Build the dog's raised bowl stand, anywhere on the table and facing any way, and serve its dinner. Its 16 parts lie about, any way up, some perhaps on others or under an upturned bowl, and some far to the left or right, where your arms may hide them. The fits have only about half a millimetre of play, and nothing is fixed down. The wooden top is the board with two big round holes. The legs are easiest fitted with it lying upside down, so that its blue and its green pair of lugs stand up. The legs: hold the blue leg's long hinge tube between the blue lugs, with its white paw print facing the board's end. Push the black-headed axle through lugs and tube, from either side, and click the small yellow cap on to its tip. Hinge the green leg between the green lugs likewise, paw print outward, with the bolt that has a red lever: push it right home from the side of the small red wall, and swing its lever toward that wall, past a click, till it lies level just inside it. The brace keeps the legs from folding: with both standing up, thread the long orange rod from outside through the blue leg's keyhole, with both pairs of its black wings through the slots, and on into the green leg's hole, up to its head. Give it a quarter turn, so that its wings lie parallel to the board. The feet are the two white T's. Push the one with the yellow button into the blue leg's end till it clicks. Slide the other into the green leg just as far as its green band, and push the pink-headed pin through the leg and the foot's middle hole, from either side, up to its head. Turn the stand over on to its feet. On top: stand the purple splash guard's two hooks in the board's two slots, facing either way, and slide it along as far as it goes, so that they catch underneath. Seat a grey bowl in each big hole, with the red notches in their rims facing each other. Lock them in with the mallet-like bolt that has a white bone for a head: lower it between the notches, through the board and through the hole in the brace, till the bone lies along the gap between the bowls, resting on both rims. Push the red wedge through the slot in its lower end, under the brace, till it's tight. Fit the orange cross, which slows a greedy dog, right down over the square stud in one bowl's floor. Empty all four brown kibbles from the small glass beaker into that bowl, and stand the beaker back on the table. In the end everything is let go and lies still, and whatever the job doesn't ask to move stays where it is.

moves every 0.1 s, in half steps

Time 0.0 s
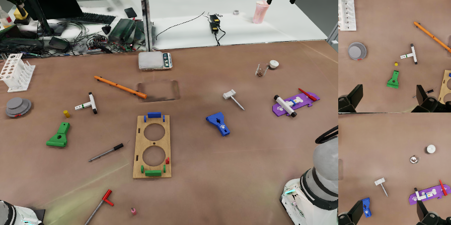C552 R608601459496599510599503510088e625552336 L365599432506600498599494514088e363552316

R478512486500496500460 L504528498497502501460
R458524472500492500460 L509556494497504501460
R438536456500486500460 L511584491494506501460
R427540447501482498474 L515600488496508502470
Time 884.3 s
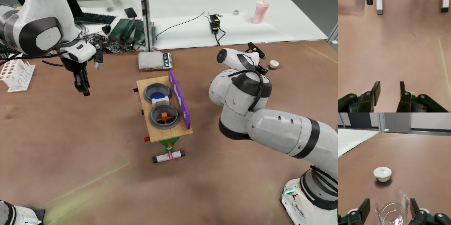C552 R633700487580548535539502408069e558628355 L425647392498600501523501403036e371547288

R439396462493504503500
R444388458491504503500
R461382465489504505500
R477380470489502505500
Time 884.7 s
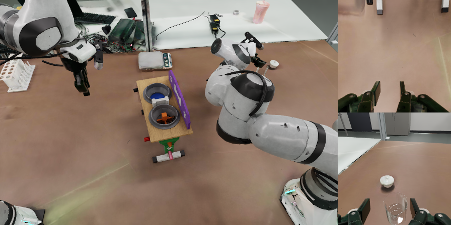C552 R624682484581548535538504408069e554621347 L425647392498600501523501403036e371547288

R489394476489502502500
R496408481487502501500e505440482
R499444483488500499500
R501470488489500498500
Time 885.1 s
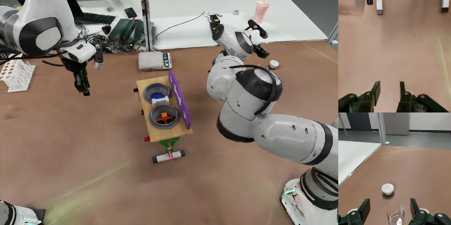C552 R623669482580549535538504408069e554614344 L425647392498600501523501403036e371547288

R501492488489500498500
R502500489489500498500
R501500491489500498500
R498500492491500499500
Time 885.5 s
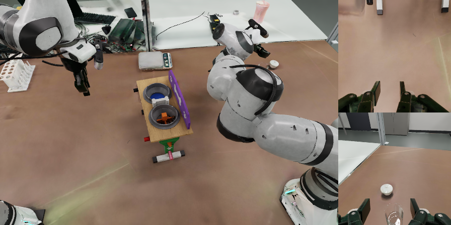C552 R624668482580549534538503407069e554614344 L425647392498600501523501403036e371547288

R497498493493500500500
R497498498
R496498499
R496498502
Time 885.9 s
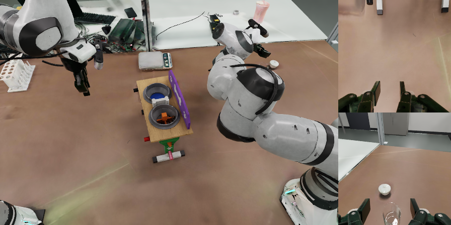C552 R624668481580550533538500407069e554613343 L425647392498600501523501403036e371547288

R496502502
R498502503
R499504504
R502502504
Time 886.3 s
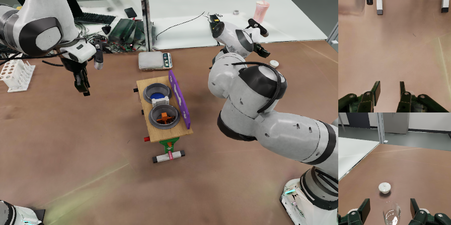C552 R623668481580551532538499407069e554611343 L425647392498600501523501403036e371547288

R502502504
R504502505
R504500505
R501500506
R499498504
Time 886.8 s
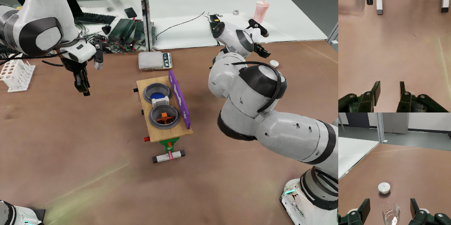C552 R624668481580551532538499407069e554611344 L425647392498600501523501403036e371547288

R498498506
R498498503
hold
hold
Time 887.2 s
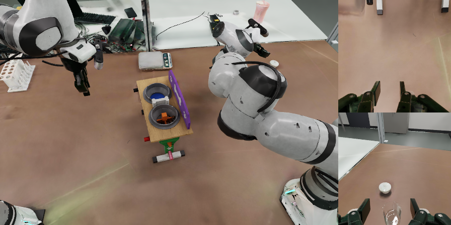C552 R623668481580551532538499407069e554611344 L425647392498600501523501403036e371547288

hold
hold
hold
hold
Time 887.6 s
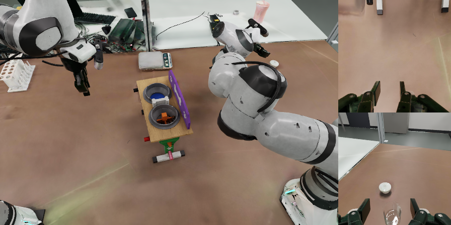C552 R623668481580551532538499407069e554611344 L425647392498600501523501403036e371547288

hold
hold
hold
hold
